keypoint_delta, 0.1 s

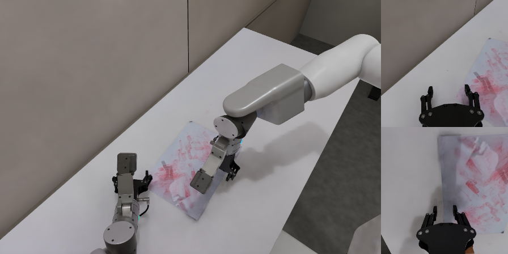R 93 687 353, 0 100 -1, -83 0 55, 37. L -172 675 342, -12 50 86, 99 9 9, 72. Camera 727, 0 79 61, 100 0 0

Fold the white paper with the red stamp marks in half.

R499503500498499504506499499 L500502498500499501500499501
